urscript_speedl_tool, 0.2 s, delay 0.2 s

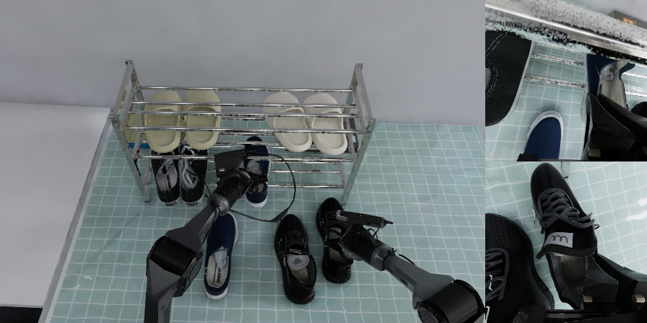R 305 1052 483, 22 93 28, 95 -13 -29, 10. L 5 991 679, 10 82 56, 99 -16 5, 9. Camera 1126, 0 80 61, 100 0 0

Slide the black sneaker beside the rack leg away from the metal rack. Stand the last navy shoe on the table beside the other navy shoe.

speedl(in_tool([0.000, 0.003, -0.015, 0.00, 0.00, 0.00]), a=5) # right
rq_move(255) # right
speedl(in_tool([0.003, -0.002, -0.015, 0.00, 0.00, 0.00]), a=5) # left
rq_move(255) # left
